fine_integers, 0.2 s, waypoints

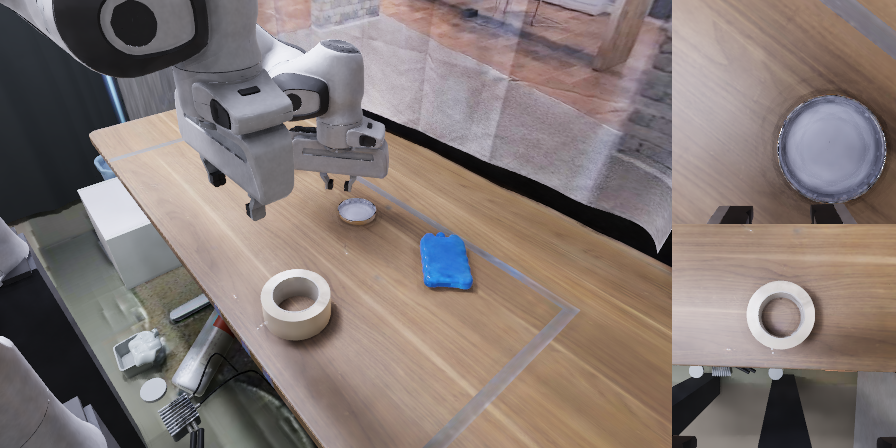R 319 -243 292, -4 -1 -100, 1 -100 1, 78. L 626 -73 86, 0 1 -100, 64 -77 -1, 26. Camera 138 -653 586, 50 60 -62, 77 -64 0
31879,-24255,29155,31328,203,-652,7800,62615,-7261,8631,-29462,-10705,8,2551

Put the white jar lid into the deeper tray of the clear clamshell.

31878,-24256,29155,31328,203,-653,7800,62741,-7137,8510,-29481,-10684,15,2783
